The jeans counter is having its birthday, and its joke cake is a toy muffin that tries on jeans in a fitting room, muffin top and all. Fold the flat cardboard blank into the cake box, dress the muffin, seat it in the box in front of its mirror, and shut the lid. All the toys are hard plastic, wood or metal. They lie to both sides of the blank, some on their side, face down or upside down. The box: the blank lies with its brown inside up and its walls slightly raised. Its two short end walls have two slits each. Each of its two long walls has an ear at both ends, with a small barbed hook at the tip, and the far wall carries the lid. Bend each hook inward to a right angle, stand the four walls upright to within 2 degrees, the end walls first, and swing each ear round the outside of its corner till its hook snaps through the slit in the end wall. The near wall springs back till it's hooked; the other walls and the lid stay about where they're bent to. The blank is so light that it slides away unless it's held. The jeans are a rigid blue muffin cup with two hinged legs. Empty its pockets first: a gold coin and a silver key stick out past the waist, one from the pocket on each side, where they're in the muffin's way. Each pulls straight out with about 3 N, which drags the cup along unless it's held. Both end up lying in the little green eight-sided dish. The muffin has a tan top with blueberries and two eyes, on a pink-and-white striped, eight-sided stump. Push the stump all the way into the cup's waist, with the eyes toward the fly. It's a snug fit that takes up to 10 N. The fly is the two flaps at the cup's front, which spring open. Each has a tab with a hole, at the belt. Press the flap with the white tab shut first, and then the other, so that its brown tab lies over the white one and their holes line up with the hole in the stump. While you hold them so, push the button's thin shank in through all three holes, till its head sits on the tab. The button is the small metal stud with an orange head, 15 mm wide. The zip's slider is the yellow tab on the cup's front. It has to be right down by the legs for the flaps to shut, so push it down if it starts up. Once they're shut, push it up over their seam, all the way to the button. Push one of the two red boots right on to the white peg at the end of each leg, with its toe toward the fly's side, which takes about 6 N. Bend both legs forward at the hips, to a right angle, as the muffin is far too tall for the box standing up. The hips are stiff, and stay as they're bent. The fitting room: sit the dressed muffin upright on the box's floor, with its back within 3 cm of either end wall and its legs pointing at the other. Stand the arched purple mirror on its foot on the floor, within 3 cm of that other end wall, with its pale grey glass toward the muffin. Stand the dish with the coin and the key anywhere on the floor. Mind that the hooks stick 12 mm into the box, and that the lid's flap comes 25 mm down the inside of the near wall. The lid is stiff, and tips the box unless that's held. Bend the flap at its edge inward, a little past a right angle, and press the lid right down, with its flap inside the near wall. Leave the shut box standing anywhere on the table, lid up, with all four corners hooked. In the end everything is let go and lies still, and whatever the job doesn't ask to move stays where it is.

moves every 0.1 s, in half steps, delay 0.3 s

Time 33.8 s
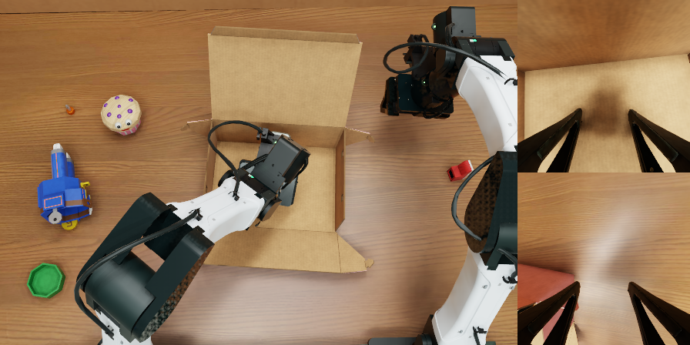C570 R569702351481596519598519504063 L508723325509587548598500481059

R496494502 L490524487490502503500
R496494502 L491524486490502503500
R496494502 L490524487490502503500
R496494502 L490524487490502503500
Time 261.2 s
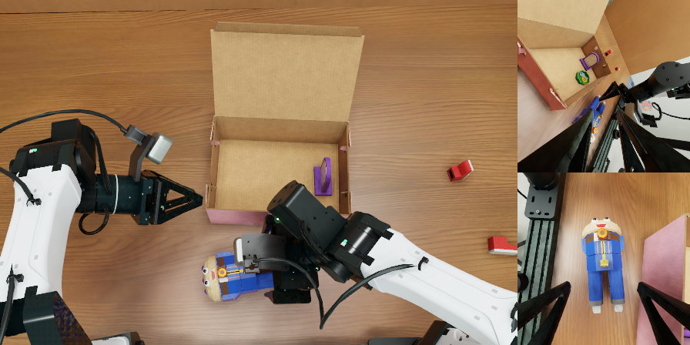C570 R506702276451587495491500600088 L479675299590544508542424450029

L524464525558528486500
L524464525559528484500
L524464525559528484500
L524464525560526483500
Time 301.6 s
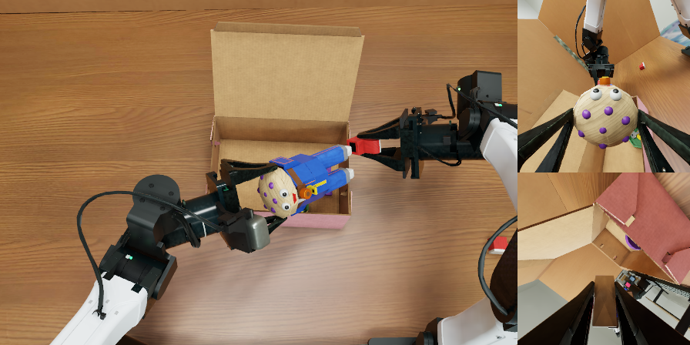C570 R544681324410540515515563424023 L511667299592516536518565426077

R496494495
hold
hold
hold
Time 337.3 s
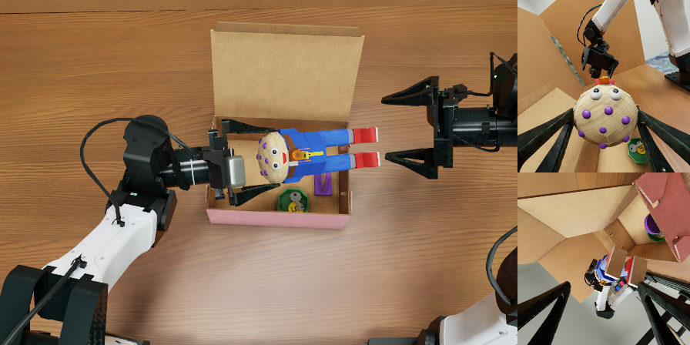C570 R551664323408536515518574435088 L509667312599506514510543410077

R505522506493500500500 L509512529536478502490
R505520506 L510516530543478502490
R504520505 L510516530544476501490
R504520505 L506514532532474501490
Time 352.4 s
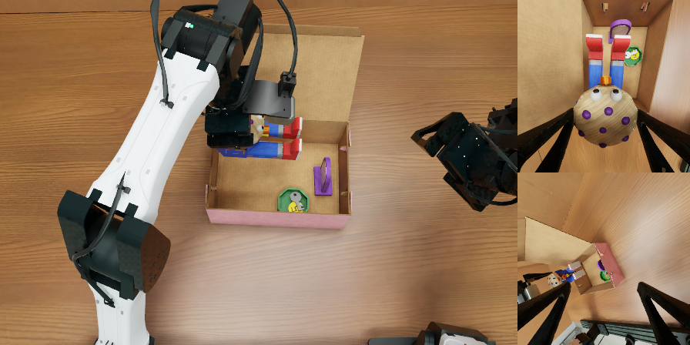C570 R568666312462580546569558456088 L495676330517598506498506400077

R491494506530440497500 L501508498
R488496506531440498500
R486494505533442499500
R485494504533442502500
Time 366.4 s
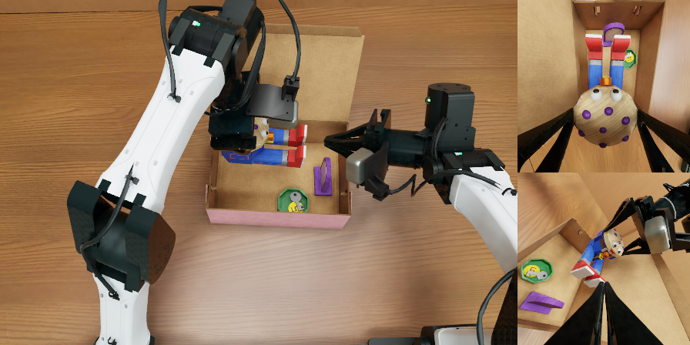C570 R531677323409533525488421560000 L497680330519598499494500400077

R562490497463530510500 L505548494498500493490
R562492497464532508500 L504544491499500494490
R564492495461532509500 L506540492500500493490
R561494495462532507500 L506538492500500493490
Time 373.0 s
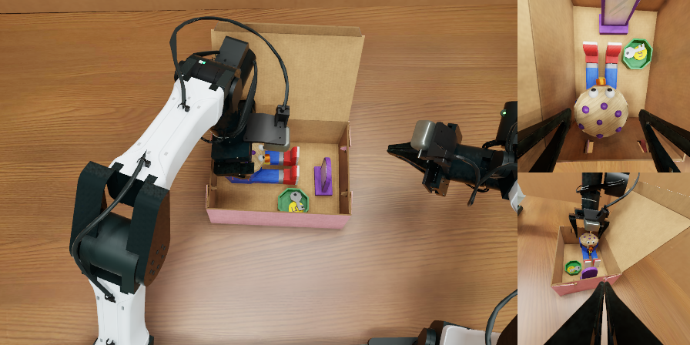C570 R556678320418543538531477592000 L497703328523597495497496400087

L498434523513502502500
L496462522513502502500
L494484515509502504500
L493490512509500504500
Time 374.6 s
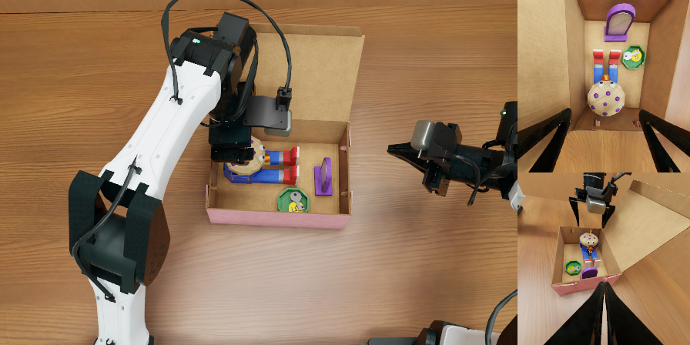C570 R556678320418543538531477592000 L496691330522598498497499400087

L500498497
hold
L500502497
L500502497
L500502497
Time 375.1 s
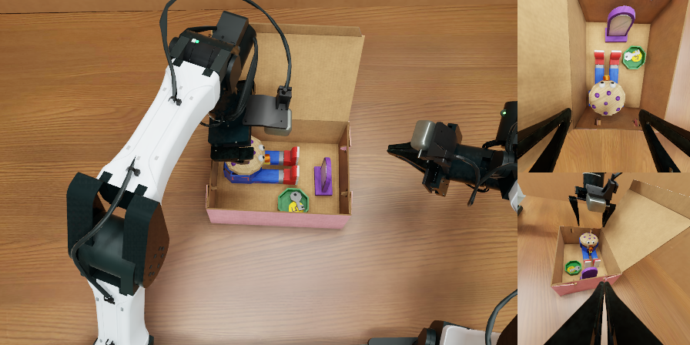C570 R556678320418543538531477592000 L496690331522598499497500400087

R500500500500500500540 L498488493502486507473
R500500500500500500540 L498472489506470512473
R500500500500500500540 L497458488509456514487
R500500500500500500540 L495454486512448514500
R490488510494498485539 L488460486513442512500
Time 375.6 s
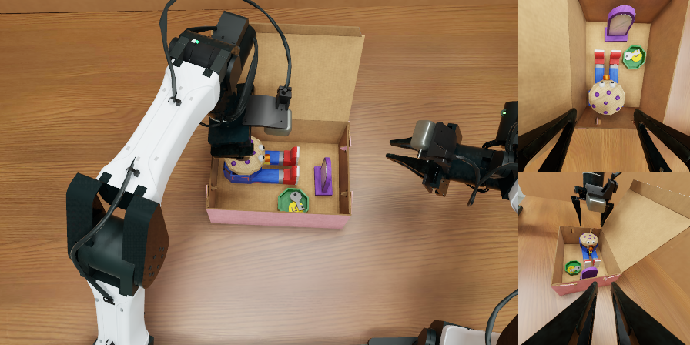C570 R556678320418543538531477592028 L496689330521598500499501400067

R478476519487496470520 L486466485512440511500
R474462538489496454505 L486472485513438510500
R473458550489498447500 L486474485517438508500
R477470550487502443500 L487480480519438504500
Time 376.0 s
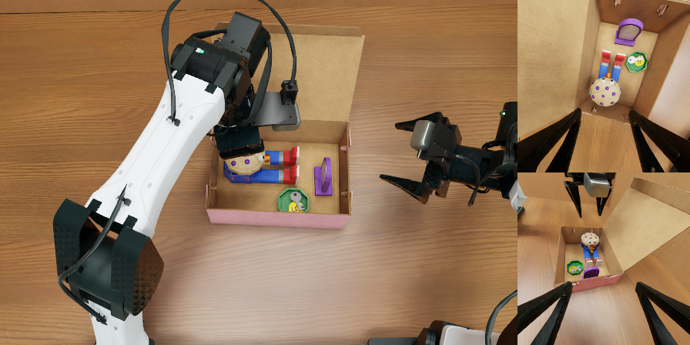C570 R555678319419546536530481593085 L497681328514598512519509402061

R482480551489504442500 L484482478520438503500
R483480552493506440500 L483488472520440500500
R485476554495508439500 L481494468522440497500
R484474555501510438500 L482498464524440495500
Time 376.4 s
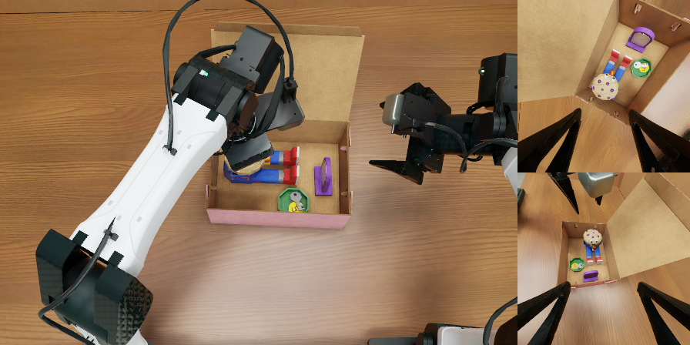C570 R548669324430565528520480596088 L496676324508597524542519411061

R484472558505512439500 L480500463524440491500
R484472558510514440500 L480502463527442488500
R486470559513514440500 L477504463526442485500
R486468559517516440500 L479504464525444484500
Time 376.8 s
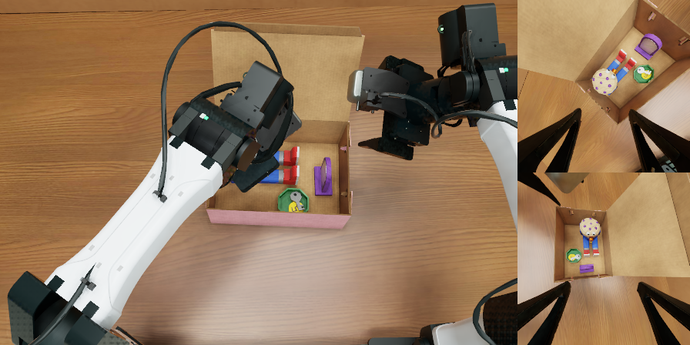C570 R543663329450583525512478597088 L496674317503593537563527427061

R485464561521518441500 L479506467527446480500
R485462561526520445500 L481508471527448478500
R483460562531520445500 L480512470526448475500
R496476549524518461500 L481514476526450472500
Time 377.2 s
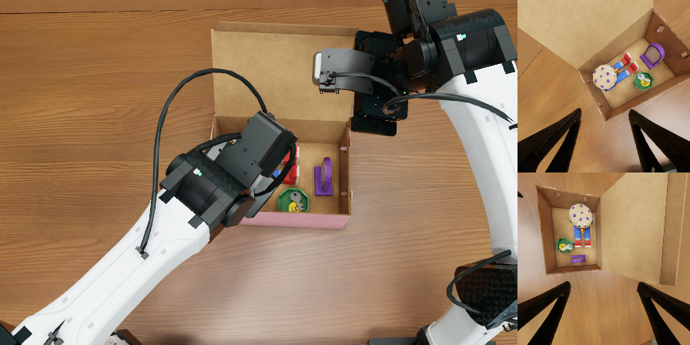C570 R537656334475592529505471596088 L494674310502587550580529447061

R505490536519516474500 L481518476527452470500
R515498524512514484500 L482520481525454469500
R508498519508510489500 L482522484524454468500
R502498517506506492500 L481530486521456468500
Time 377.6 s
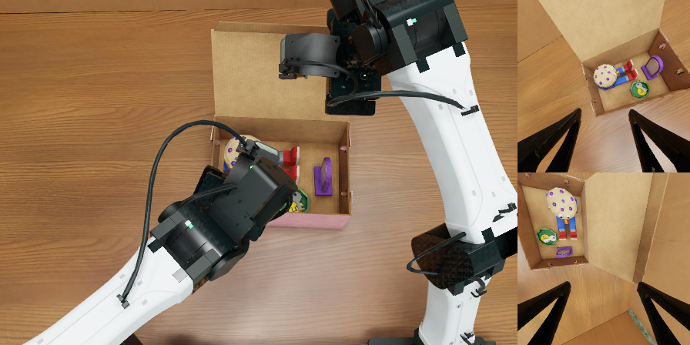C570 R533651340495592539502461592088 L494675303503578562592522467061

R499500514506504495500 L480536483521458468500
R497504510504504495500 L480556483516468479500
R497506508 L482572484508478489500
R498508503 L482584487504488498500
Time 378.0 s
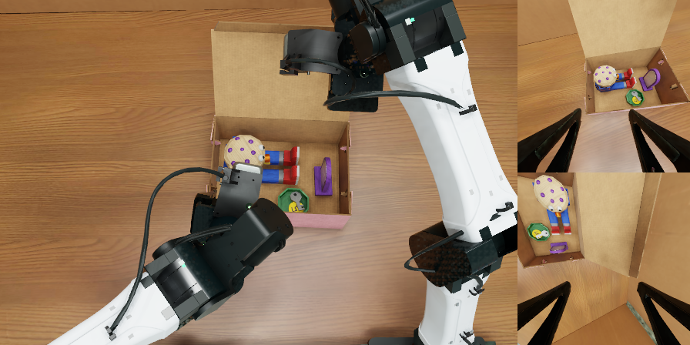C570 R535650342501591542503458591088 L493679299505569572599508485061

R499504502 L484564491502492501500
L485556496502494504500
L490550503502494504500
L489554502501494506500
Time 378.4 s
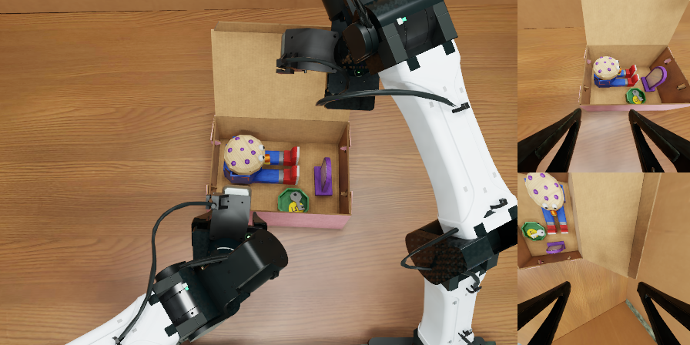C570 R534651343503590543504457590088 L492690296506566575600500492061

L487552500498496509500
L487544508498496509500
L489536512498496509500
L489534514498496509500
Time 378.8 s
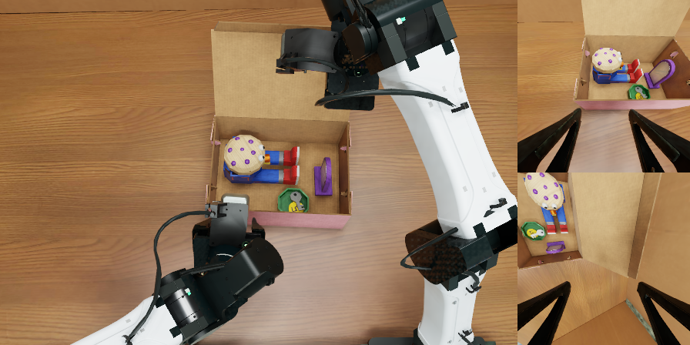C570 R534651343503590543504457590088 L492697296507565576600498492061

L487528510497496510500
L488528509496498509500
L490528510496498509500
L489532512496498509500
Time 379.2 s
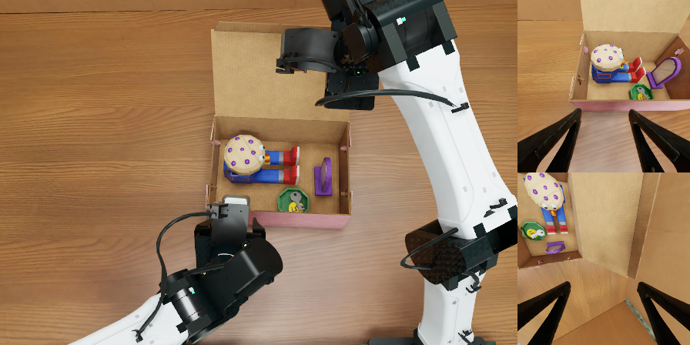C570 R534650343503590543504457590088 L492700297507564577600498493061

L489532512496498509500
L490528507496498509500
L489524504496498509500
L489522502495498506500
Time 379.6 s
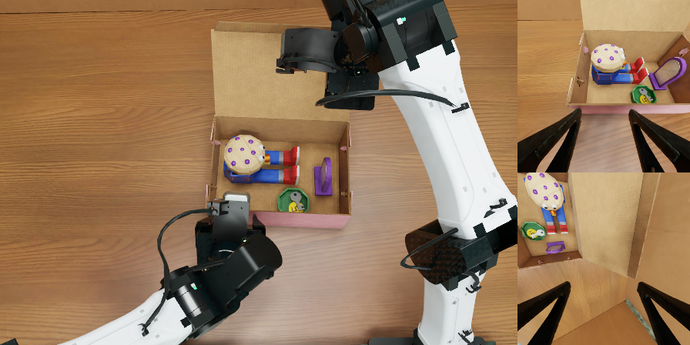C570 R534650343503590543504457590088 L492702299507563577600498493061

L489520502495498506500
L490520500495498506500
L492518501495498506500
L493514500496498505500
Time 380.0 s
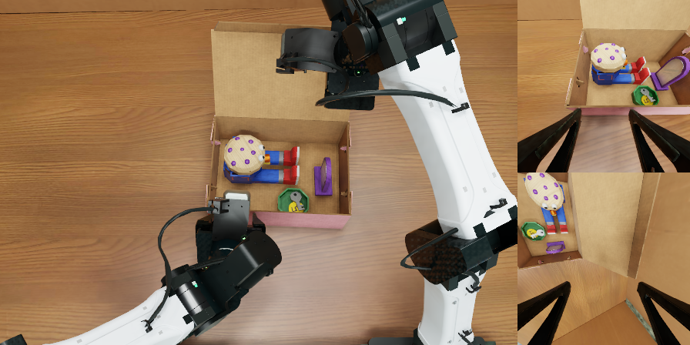C570 R534650343503590543504457590088 L492702300506564577600499493061

L494510501
L497504500
hold
hold
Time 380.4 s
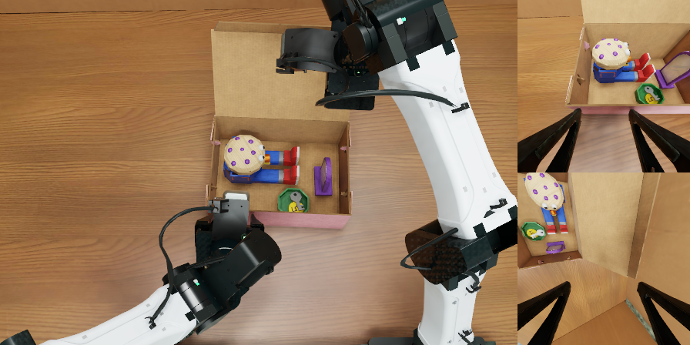C570 R534650343503590543504457590088 L491704300505565576600501493061

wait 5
R500486520516498499500
R500472540530500500500
R505464546540500497500
R515458541542500494500
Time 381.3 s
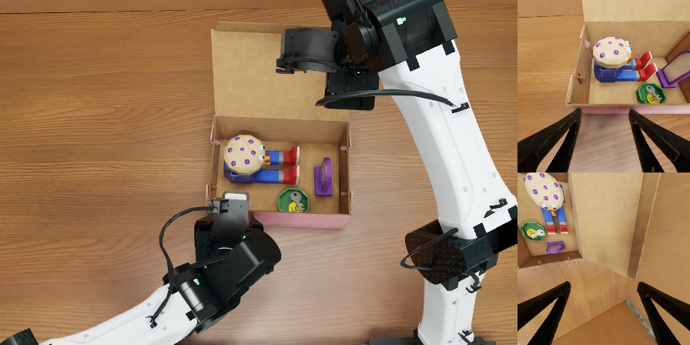C570 R534650344503590544504456589088 L491705300504565576600501494061

R519452539544502491500
R520456540543502489500
R521460543541502488500
R522464541540504487500
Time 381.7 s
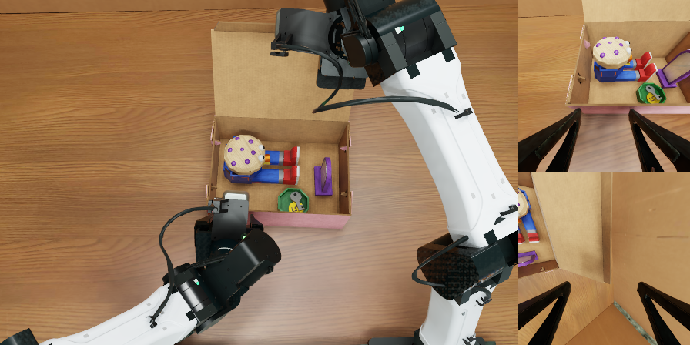C570 R532645354500577564506436577088 L491705300504565576600501494061

R523472540537504487500
R526482532531504488500
R526488522523504490500
R526500515512504491500
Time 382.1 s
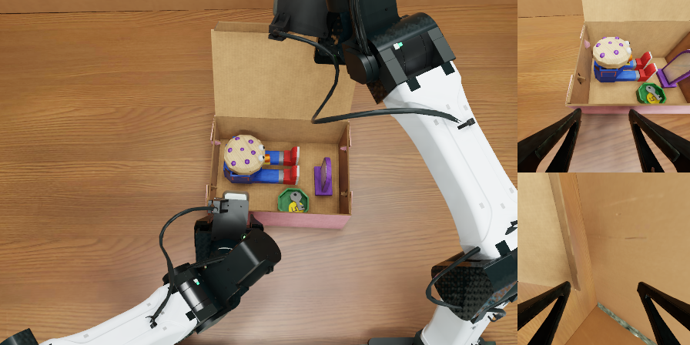C570 R531638363500557582505418557088 L491705300504565576600501494061

R526504509505506494500
R526508509502506494500
R526512512501506496500
R525518516501506496500
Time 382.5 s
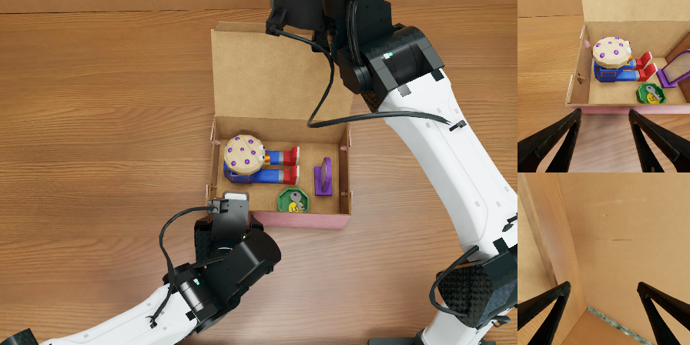C570 R530637368500547588502412547088 L491705300504565576600501494061

R524524518500506497500
R522530517498506496500
R519534514495506496500
R517534510494504495500
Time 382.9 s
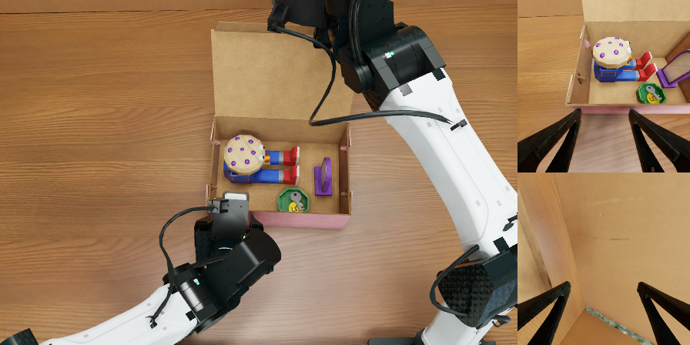C570 R531635369501544590502410544088 L491705300504565576600501494061

R517534510494504495500
R517532510495504496500
R517532510495504496500
R517532510495504496500
R514526508495504496500
R506516505
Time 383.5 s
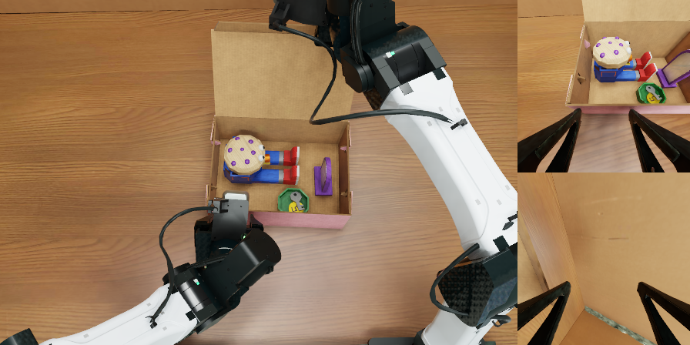C570 R532636370501544590502410544088 L491705300504565576600501494061

R503508502
hold
hold
hold
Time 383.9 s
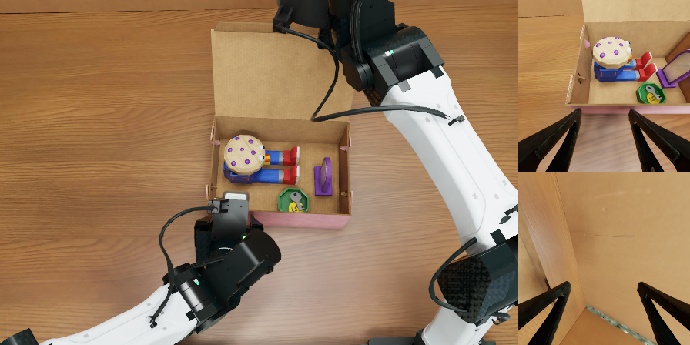C570 R533639371503546589502411546088 L491705300504565576600501494061

hold
hold
hold
hold
R498512496
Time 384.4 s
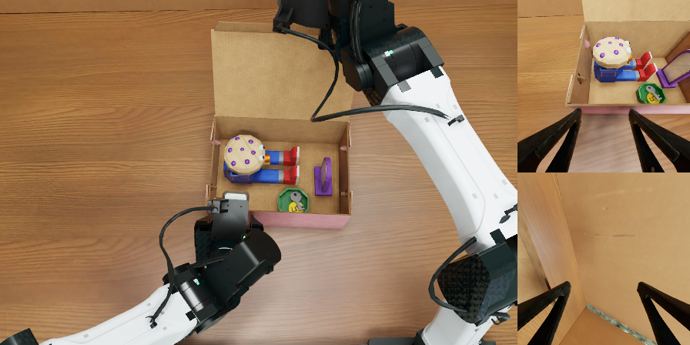C570 R533639371503546589502411546088 L491705300504565576600501494061

R499524492
R499526482
R499506474
R499500464
R499506464
R497506470
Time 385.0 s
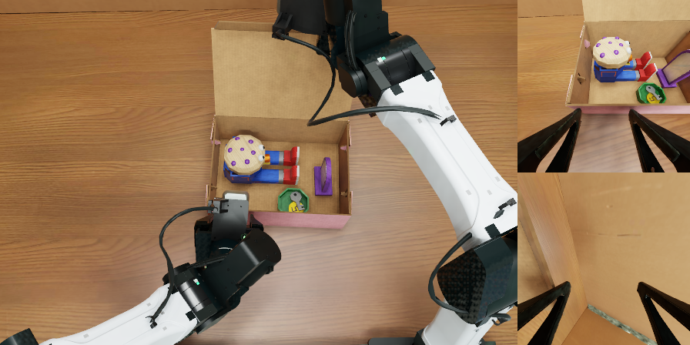C570 R534644372504546589502411545088 L491705300504565576600501494061

R495510474
R495512476
R494512475
R495510476
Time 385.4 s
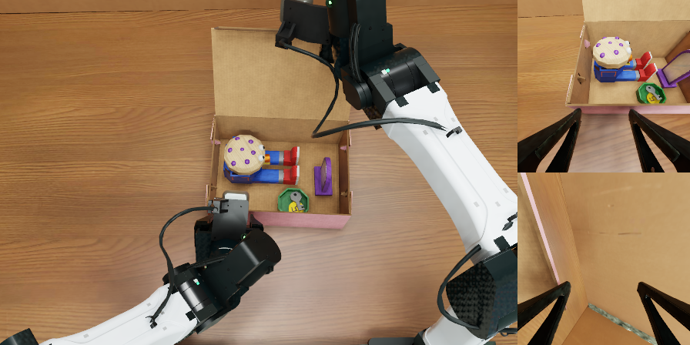C570 R535645369504545589502411545088 L491705300504565576600501494061

R494504478
R496504479
R494502481
R494502481
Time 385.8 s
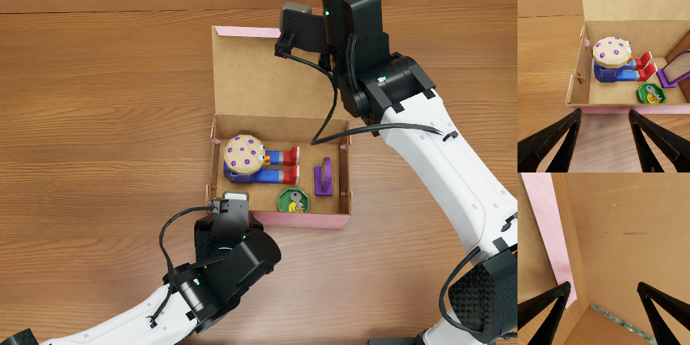C570 R535649367505546589501411546088 L491705300504565576600501494061

R493502482
R492502481
R493500482
R493502482
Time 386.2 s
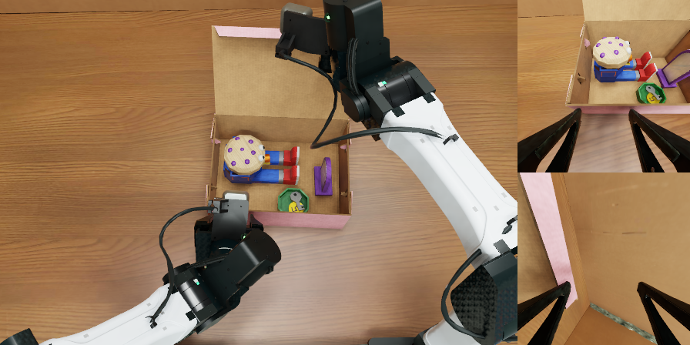C570 R535649367505545589502410545088 L491705300504565576600501494061

R492500484
R491500488
R492498494
R494496498
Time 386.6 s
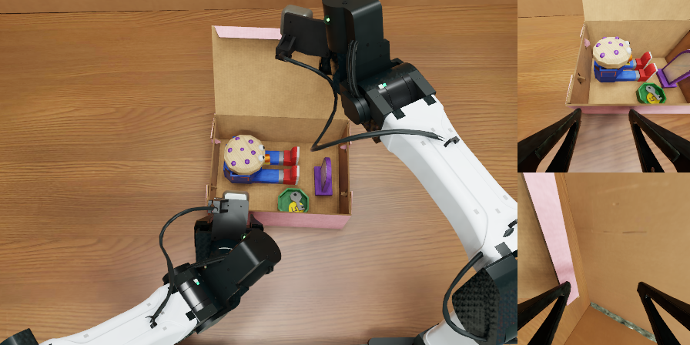C570 R535649366505545589502411545088 L491705300504565576600501494061

R496496499
R496496499
R496496499
R497496500
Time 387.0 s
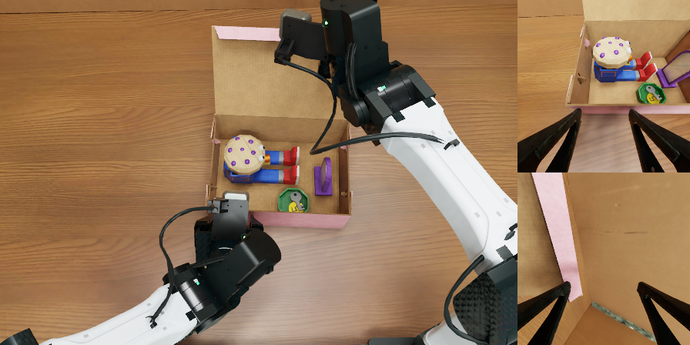C570 R535649365505546589502411546088 L491705300504565576600501494061

R497496500
R499496502
R499496502
R499496502
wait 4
R499482484
R498466469
R497470460490498500500
R499474464482498501500
R501480478476498505500
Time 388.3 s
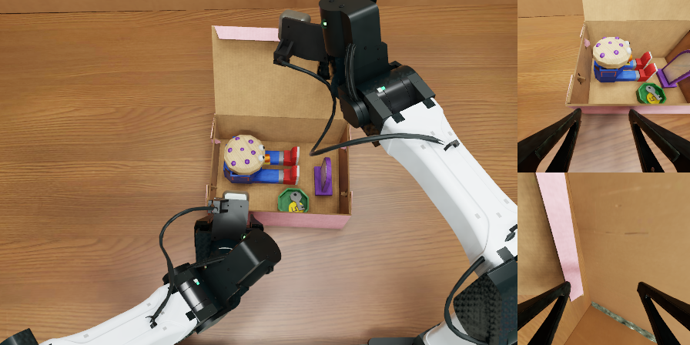C570 R534649363505547588501412547088 L491705300504565576600501494061

R497488490471498509500
R493510500466500509500
R492530507461502509500
R495524514475502506500
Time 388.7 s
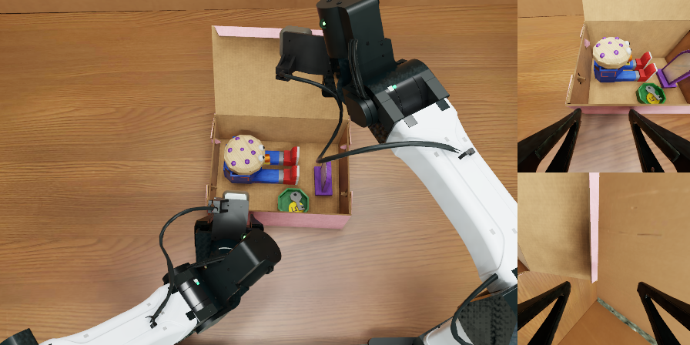C570 R534648355504561579497421561088 L491705300504565576600501494061

R501516516480504507500
R503514510478506506500
R504516511478506506500
R502514517486506505500
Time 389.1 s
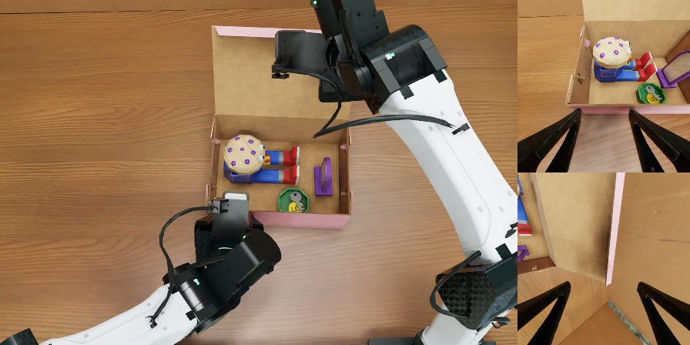C570 R532652352502577564497436577088 L491705300504565576600501494061

R505514516486506505500
R505514514485506504500
R506518515482506504500
R505522514480506503500
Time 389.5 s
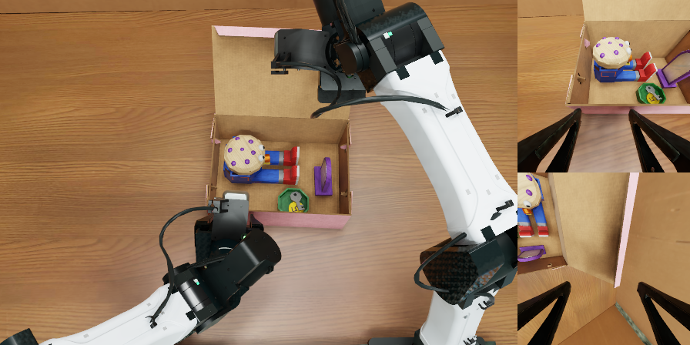C570 R532654350502584554499446584088 L491705300504565576600501494061

R505518516488506503500
R504512521496506502500
R507508518
R510506517
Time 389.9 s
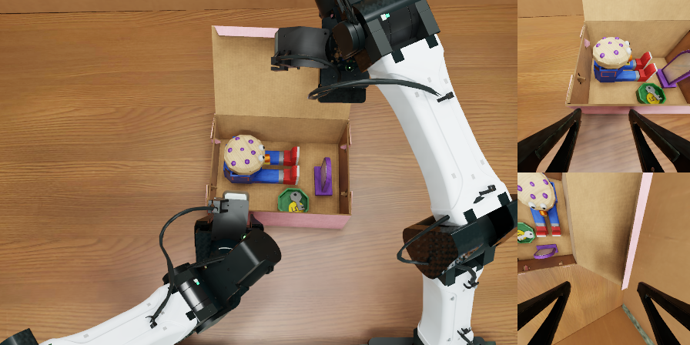C570 R532656349502590544500456590088 L491705300504565576600501494061

R510508517
R510508517
R510510513
R507506508
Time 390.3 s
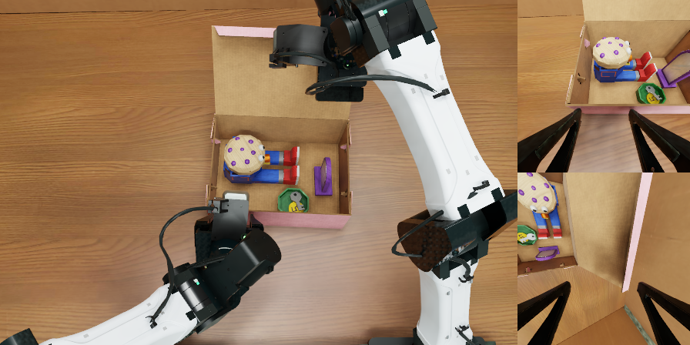C570 R532656349501590543502457590088 L491705300504565576600501494061

R504502505
hold
hold
hold
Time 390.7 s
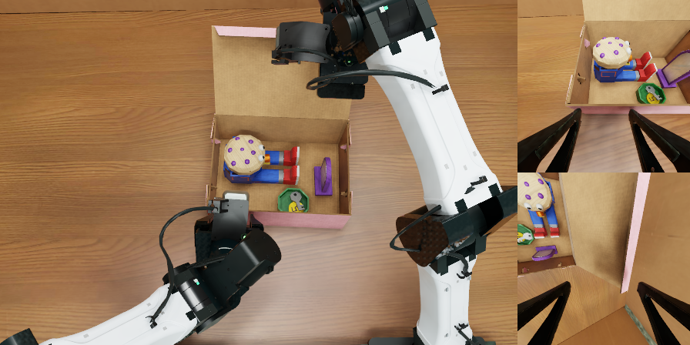C570 R533657351502591542503457590088 L491705300504565576600501494061

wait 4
R502516511500500500500
R503532520497500500500
R505552524493500500500
R504568521488498499500
R502574521487498498500
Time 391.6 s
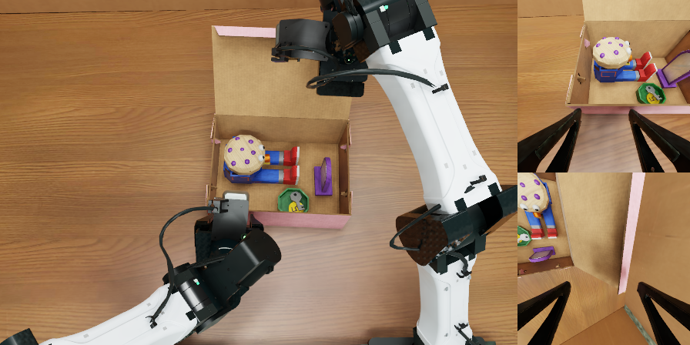C570 R533657353501590544504456590088 L491705300504565576600501494061

R498572519486496499500
R497568520487496500500
R499568522487496500500
R498552509490496500500
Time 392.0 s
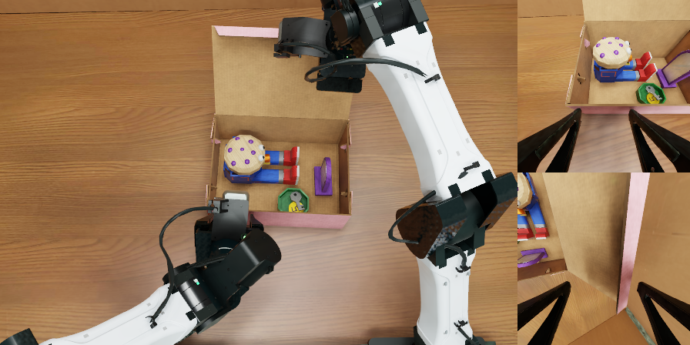C570 R534665358503590543506457590088 L491705300504565576600501494061

R497534500492496501500
R496518492493496500500
R497516490493496500500
R496508475494496498500
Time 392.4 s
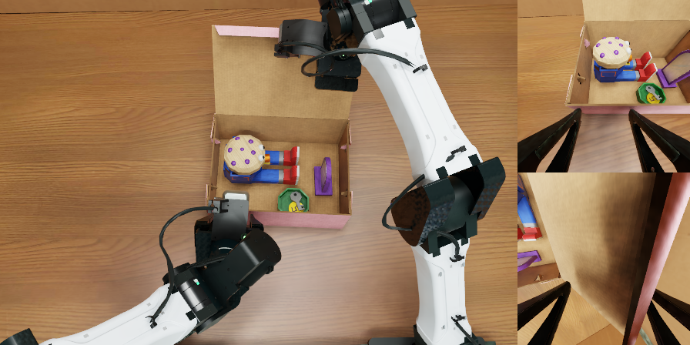C570 R534672362502592540506460591088 L491705300504565576600501494061

R496500462494496498500
R497490448496496499500
R499470444
R493458440
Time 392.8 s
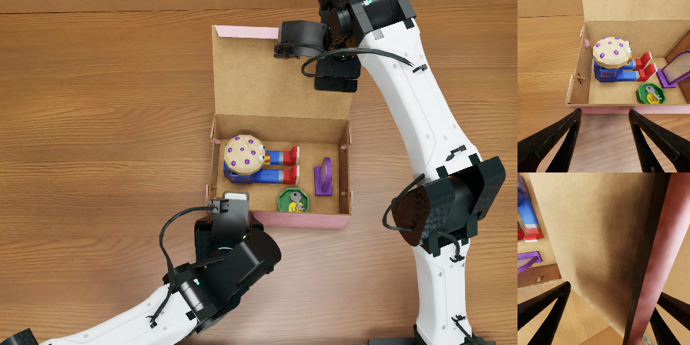C570 R534674361502592538506462592088 L491705300504565576600501494061

R489456434502498501500
R486458432
R485462429499498502500
R485466424
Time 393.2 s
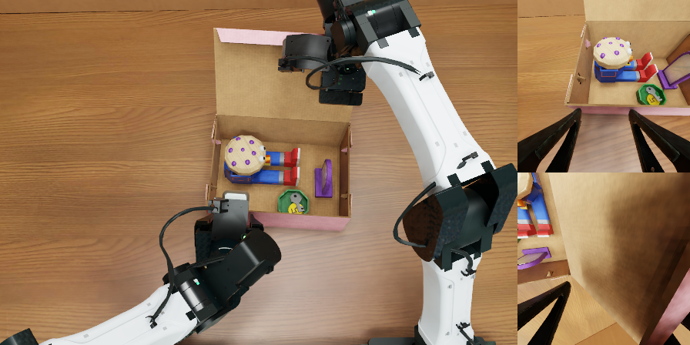C570 R536674355503593535505464593088 L491705300504565576600501494061

R485468424498496503500
R484474408496496502500
R484480398495496504500
R485484409496498502500
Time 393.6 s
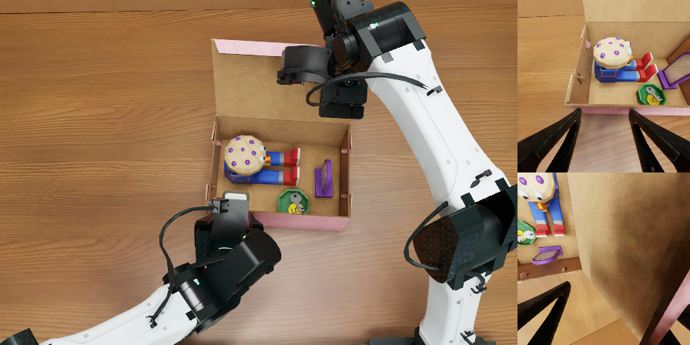C570 R535671347503594535506465594088 L491705300504565576600501494061

R485496409493498502500
R486504405493498502500
R487506413493498502500
R489518414490498503500
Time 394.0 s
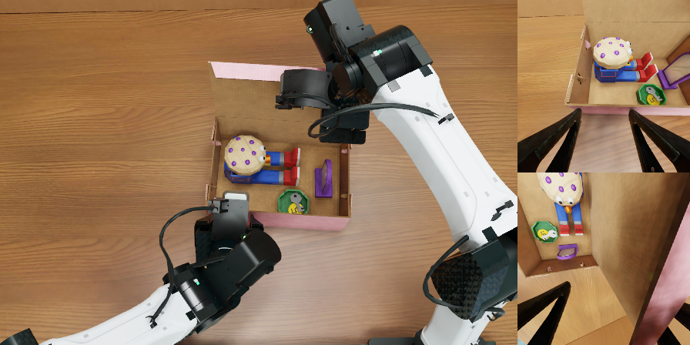C570 R534669335503595533505467594088 L491705300504565576600501494061

R488528412490498503500
R490526420489498502500
R490536420490498503500
R488550416490498503500
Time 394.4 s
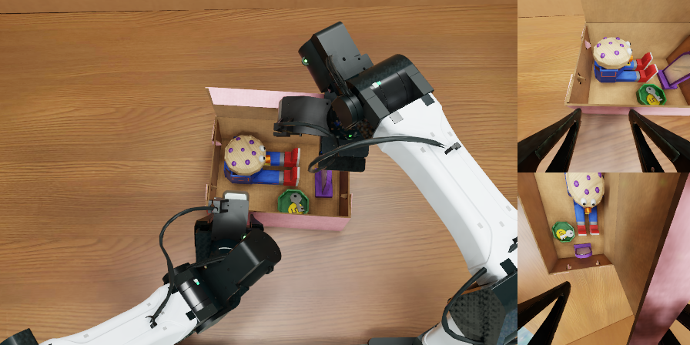C570 R534671324503595530505470595088 L491705300504565576600501494061

R488548419489496502500
R489560424486498502500
R490566433489498502500
R492568434489498502500
